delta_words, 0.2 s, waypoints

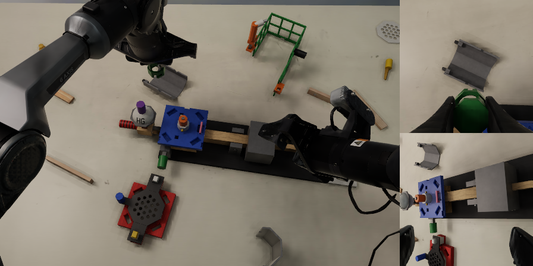R 147 548 252, -51 71 49, 71 67 -21, 90. L -78 555 433, 4 95 32, 99 0 -13, 28. Camera 705, 1 90 44, 100 -1 0

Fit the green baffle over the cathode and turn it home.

R right 0 close 1 L right 36 up 7 near 55 cw 1 close 28
